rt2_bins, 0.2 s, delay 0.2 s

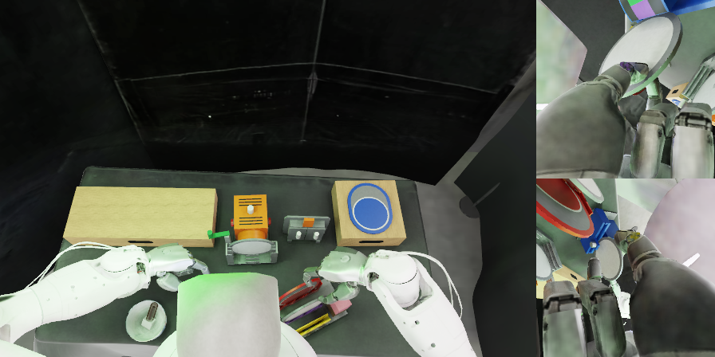R 262 -176 251, -25 33 -91, -79 -61 -1, 32, tips -49 -74 198, -46 -115 198, -26 -78 97, -6 -80 91, 13 -87 80. L 286 121 174, -32 -56 -76, 86 -51 1, 4, tips -39 89 189, -40 100 189, -25 78 97, -4 81 92, 15 85 82. Camera 48 -43 1220, 48 0 -88, 4 -100 2

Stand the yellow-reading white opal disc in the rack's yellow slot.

0 128 128 128 128 128 128 166 128 128 128 128 128 128 128 128 128 128 128 128 128 128 128 128 128 137 128 128 128 255 128 128 128 128 128 128 128 128 128 128 128 128 128 128 128
